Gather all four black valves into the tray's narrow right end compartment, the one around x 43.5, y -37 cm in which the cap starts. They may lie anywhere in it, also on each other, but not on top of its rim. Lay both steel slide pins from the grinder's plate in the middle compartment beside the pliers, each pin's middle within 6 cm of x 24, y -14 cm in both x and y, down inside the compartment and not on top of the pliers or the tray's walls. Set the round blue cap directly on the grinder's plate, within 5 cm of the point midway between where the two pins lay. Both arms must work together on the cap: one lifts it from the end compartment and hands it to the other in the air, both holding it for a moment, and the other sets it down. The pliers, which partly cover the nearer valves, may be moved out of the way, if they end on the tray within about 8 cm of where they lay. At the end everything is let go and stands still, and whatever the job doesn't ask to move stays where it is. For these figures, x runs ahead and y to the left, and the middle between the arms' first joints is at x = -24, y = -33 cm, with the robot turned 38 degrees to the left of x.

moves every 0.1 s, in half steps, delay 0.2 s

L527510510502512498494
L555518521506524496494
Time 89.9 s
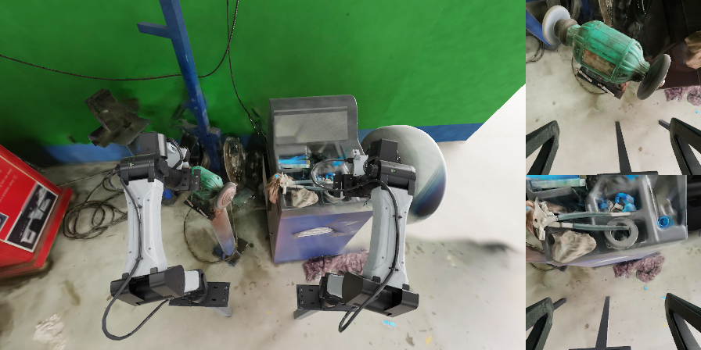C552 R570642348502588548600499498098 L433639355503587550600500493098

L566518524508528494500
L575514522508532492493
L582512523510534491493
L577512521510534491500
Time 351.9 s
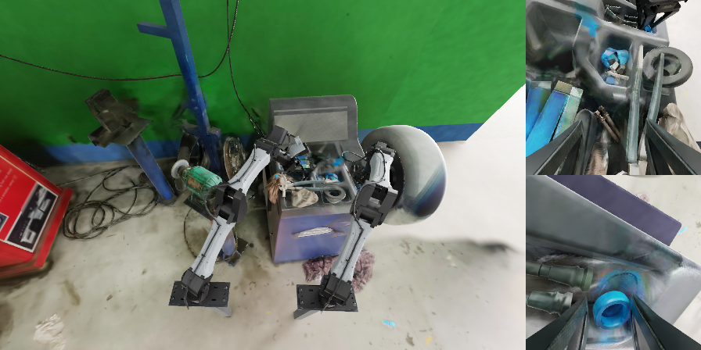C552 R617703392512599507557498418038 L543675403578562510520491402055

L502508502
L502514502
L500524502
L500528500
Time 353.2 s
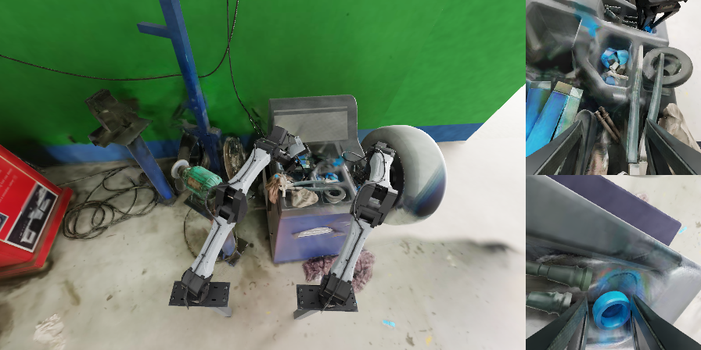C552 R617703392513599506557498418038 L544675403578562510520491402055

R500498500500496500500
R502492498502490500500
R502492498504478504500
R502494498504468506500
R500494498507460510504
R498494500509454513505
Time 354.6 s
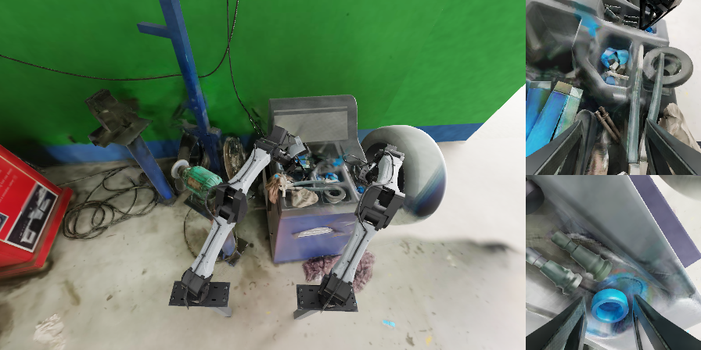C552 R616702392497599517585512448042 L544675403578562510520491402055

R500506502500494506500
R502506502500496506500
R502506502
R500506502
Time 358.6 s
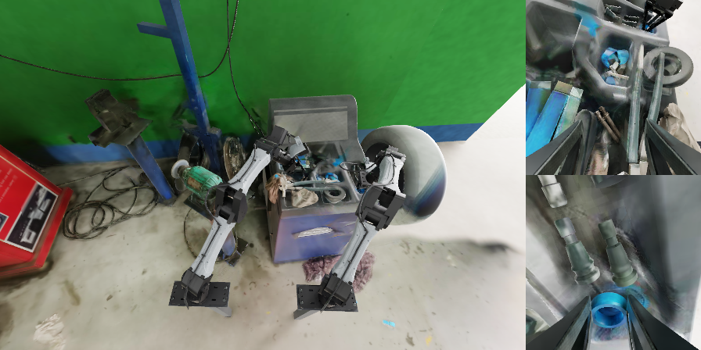C552 R615703392492598518600509497032 L544675403578562510520491402055

R504498502501484488500
R504498502499488488500
R504498502499492490514
R504498502499492490510
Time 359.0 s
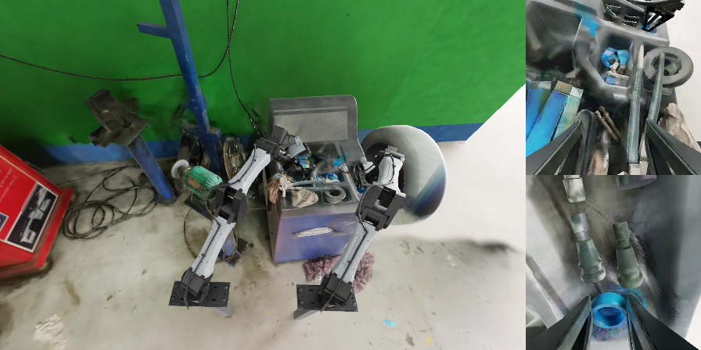C552 R615703392493598519600506506032 L544675403578562510520491402055

R502498502498494492505
R492490506
R493486510
R493486510
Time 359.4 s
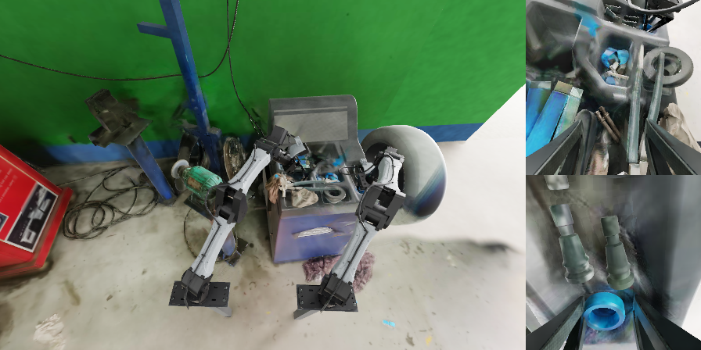C552 R617704391498599517600501509042 L544675403578562510520491402055

R493486510
R493486510
R494488508512498501500
R494490504518496501500
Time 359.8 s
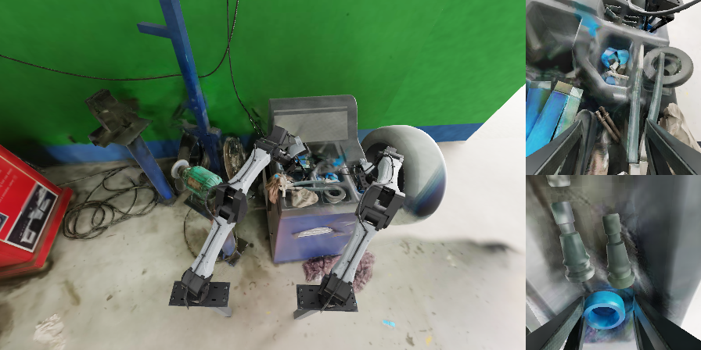C552 R617704391498599516600500509042 L544675403578562510520491402055

R492492494520496503500
R491490489520496505500
R491492485518498507500
R491496481515498509500
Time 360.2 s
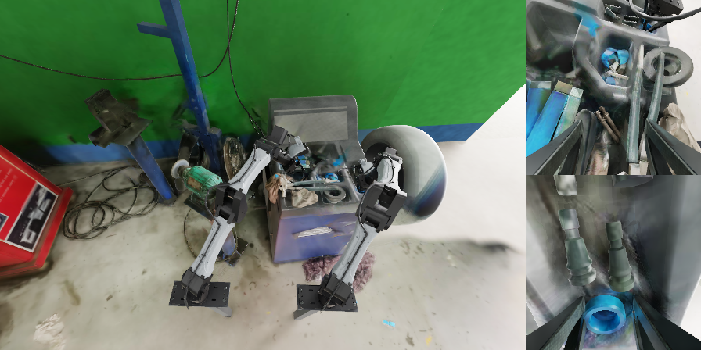C552 R617704392501597523599496512042 L544675403578562510520491402055

R491496481509498510500
R493496482505500510500
R493496484502500508500
R493496484502500508500
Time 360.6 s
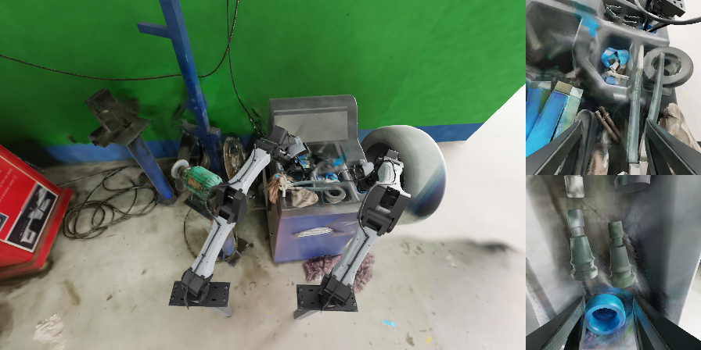C552 R617704392501595530599495513042 L544675403578562510520491402055

R493496484502502508500
R493498488502502506500
R493498490
R493498490
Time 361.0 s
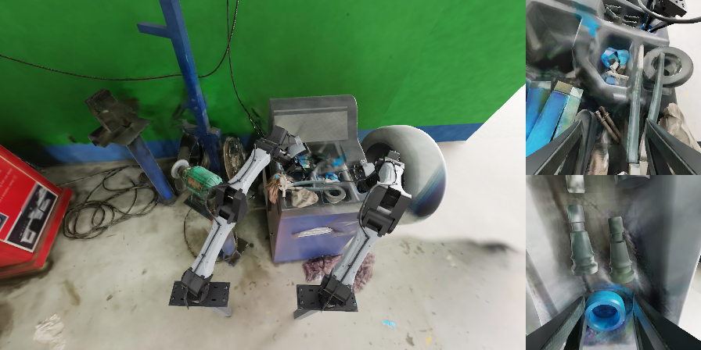C552 R617704391500595531599496513042 L544675403578562510520491402055

R496500492
R496502494
R496502494
R496502494
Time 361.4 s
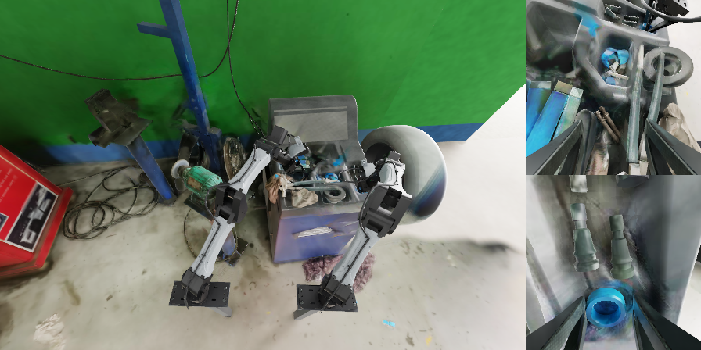C552 R617703391499595532599497513042 L544675403578562510520491402055

R496502496
R496504496
R496504496
R496504496
R496504496
R498504498
R498506498
R498508496
R498510492
R497510490
R497512488
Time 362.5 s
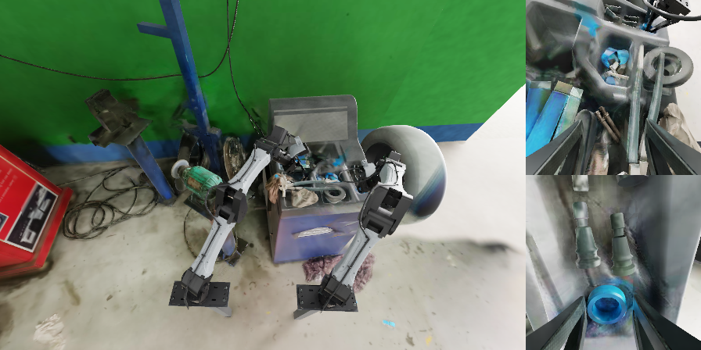C552 R617703390499595533599497512042 L544675403578562510520491402055

R497512490
R499512490
R497512490
R497512490
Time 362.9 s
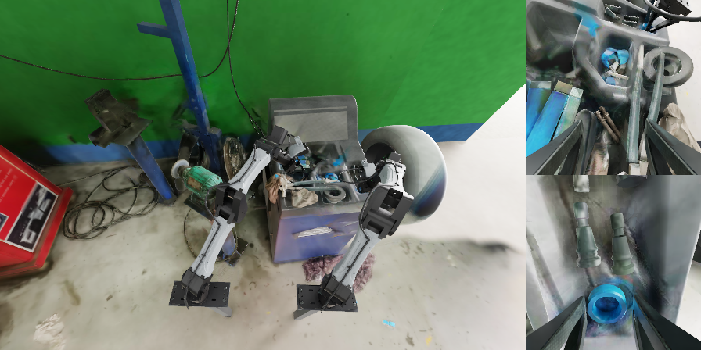C552 R617703390499594534599497512042 L544675403578562510520491402055

R497512490
R497512490494500502495
R499512490494500502495
R501512490494500502490
R504512492496500500490
R506512492496500498490
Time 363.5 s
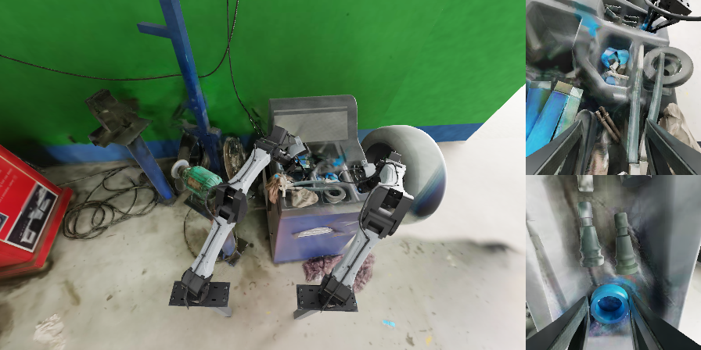C552 R616703390498594534599498513037 L544675403578562510520491402055

R506512492496500498490
R506512492496500498495
R508512492496500498495
R508512492496502498495
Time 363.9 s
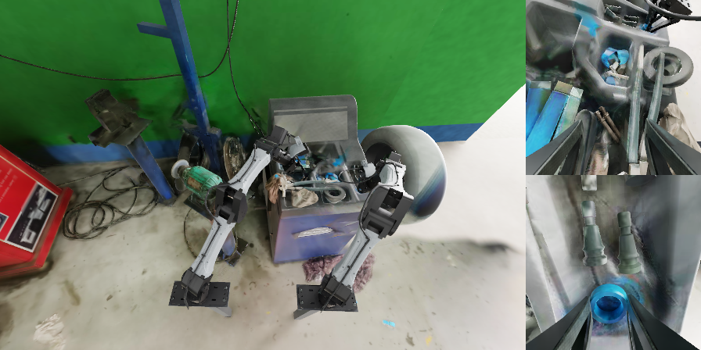C552 R616703390497594534599499513032 L544675403578562510520491402055

R508510492496500498505
R506512492
R508512494
R506512492
R508512492
R506492492 L485486489486492497500
R506474492 L469470480472484496500
R504450494 L456450473461476492500
R504428494 L450424471459472488500
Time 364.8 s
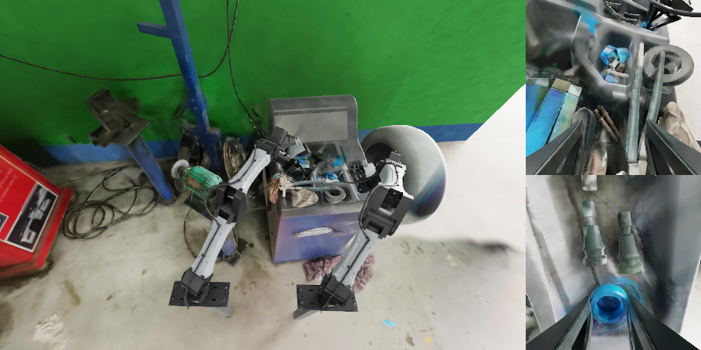C552 R616702390497594534599499513032 L543677403577563509521487403055

R502408496498504494500 L448416469457470487500
R506396500502504492500 L452424465455472487500
R509412510506504492500 L466448474463480488500
R508412534531504490500 L466456472461480488500
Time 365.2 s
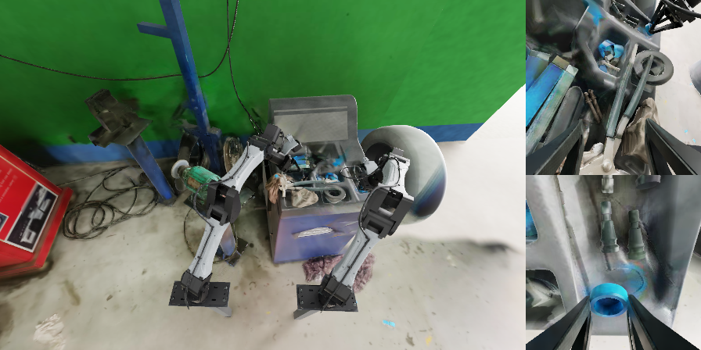C552 R612696386491596526599505514033 L535670399578563508534469411055

R486418531544506499500 L462456468457478491500
R461414518551506509500 L456448465453474489500
R451402515555506515500 L456434467455472487500
R447402515557506519500 L458436464453470487500
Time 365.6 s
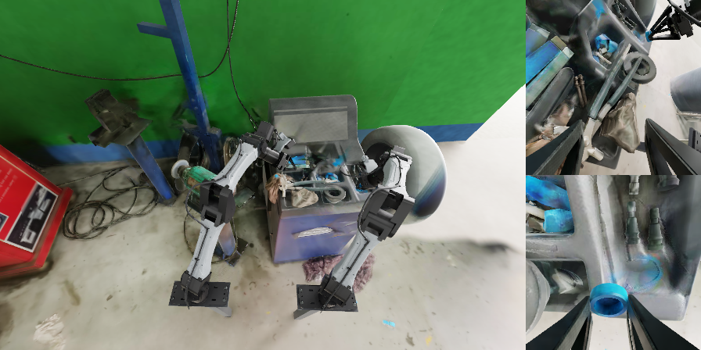C552 R607690385486594531598509515033 L529666395578562504543451424055

R443408513555506521500 L462444462451472487500
R439414512551504523500 L466454462449472487500
R434416510551504523500 L468462464447472487500
R428416510551504523500 L472466466449472489500
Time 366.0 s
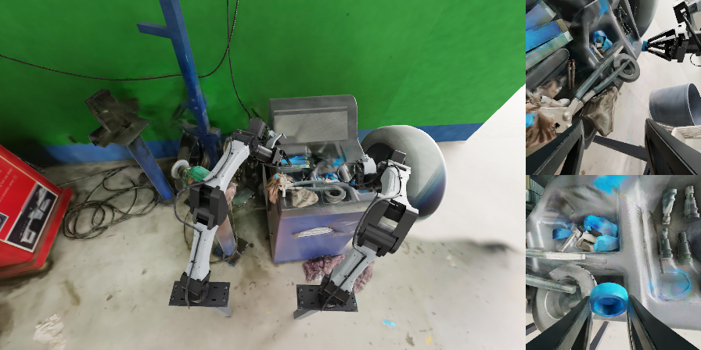C552 R596681384476581553597518517033 L522659391580559503550435443055

R424418509548504525500 L474466466449472489500
R448430509535504518500 L482470473461478490500
R448436507533506518500 L484474475463478490500
R444438509537506518500 L484478475461478490500
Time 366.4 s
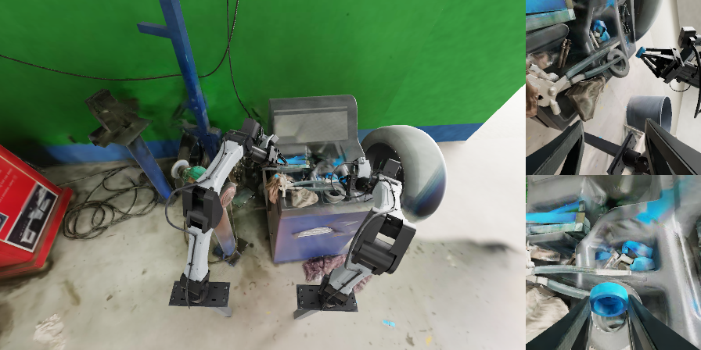C552 R585676383467565569595525521033 L518657387582558501554424465055

R450442505531506516500 L485480479467482490500
R446438503529506518500 L487480481467480490500
R444440505533508518500 L489480479465480490500
R446444505531508516500 L489482479467480492500
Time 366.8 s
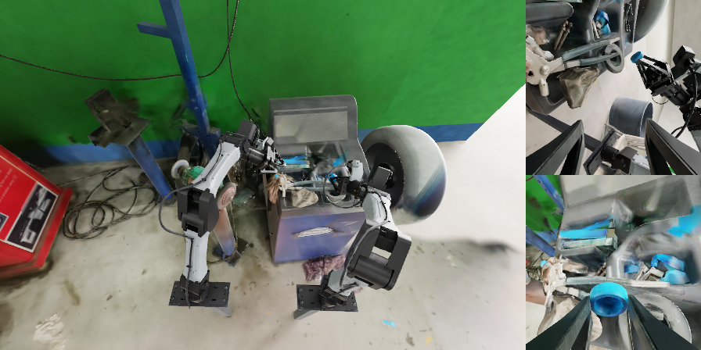C552 R573672382460550577591531526033 L516656384583556500555418485055

R444446503527508518500 L489480479465480490500
R442448505529510520500 L489482479465480490500
R446448505527510518500 L489484481465480490500
R448452505525514521500 L493484486476486493500
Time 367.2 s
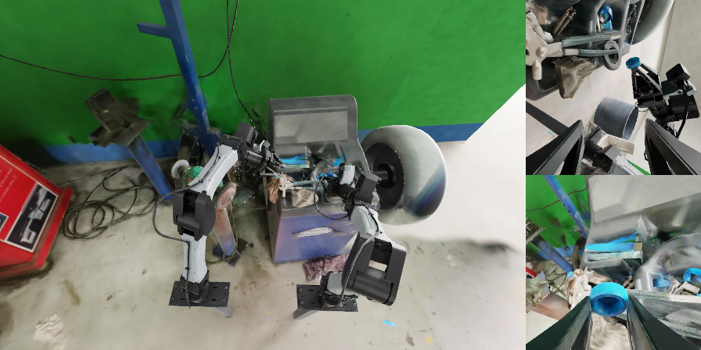C552 R559668380454532583587535534033 L515656381584554500554416504055

R450450509529516518500 L495484490484492495500
R452452509527518518500 L496486494492496494500
R453452511527520520500 L496486494496498494500
R455448513529522522500 L496486494496498496500
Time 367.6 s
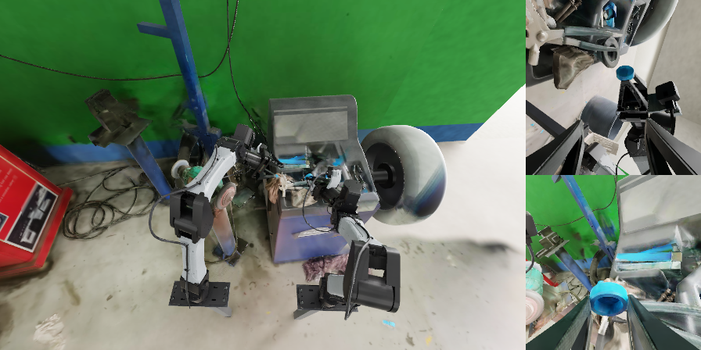C552 R546666378448518584582538542033 L514656379585552500552416517055

R461450514527522522500 L496484494
R489466521517524519500 L496486496
R497470524515524517500 L496490496
R499462522519524515500 L498496498
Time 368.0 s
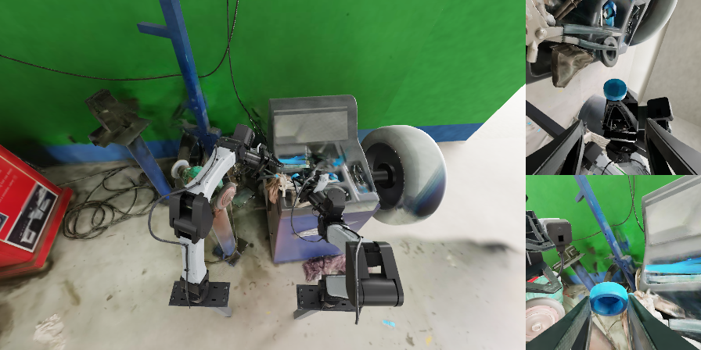C552 R531662375446502584577540549033 L514655379586551500551416519055

R493460520519522513500
R499464520517522513500
R505462522517520513500
R509462521517520511500
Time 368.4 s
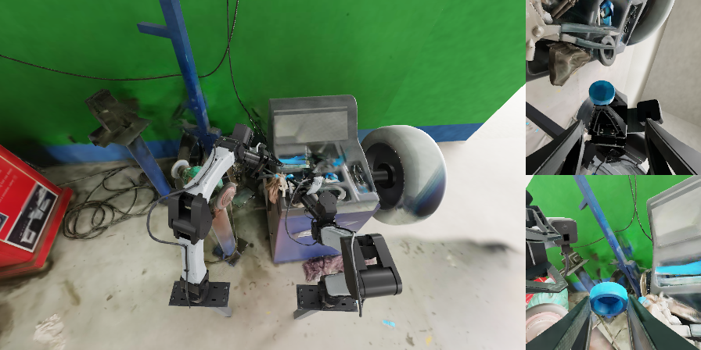C552 R526662375447496585576542550033 L513654378586551500550415519055

R509462521517518511500
R509460519517518511500
R509462519517518511500
R511462517515518511500
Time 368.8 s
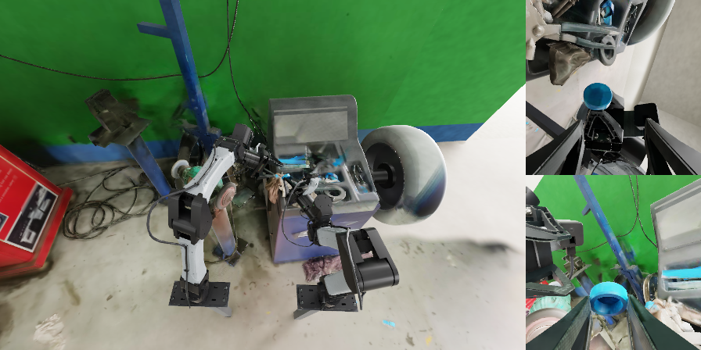C552 R523662375448491585576542550033 L513654378586551500550415519055

R515464519513518509500
R521464519513518509500
R523462519513516509500
R523462519513516509500
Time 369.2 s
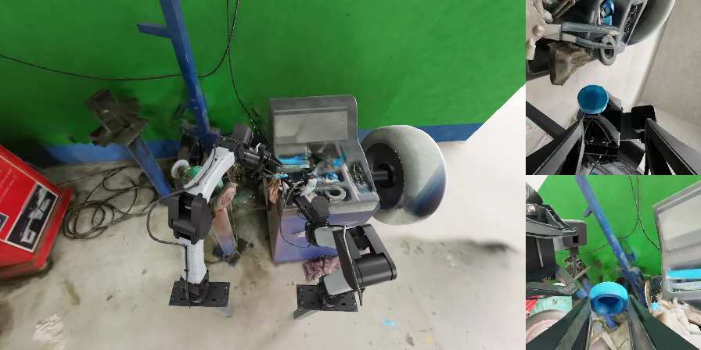C552 R521662375449490585575542550032 L513654378586551500550415519055

R521462519512516507500
R521462519512516507500
R519468517510514507500
R513472515508510506500
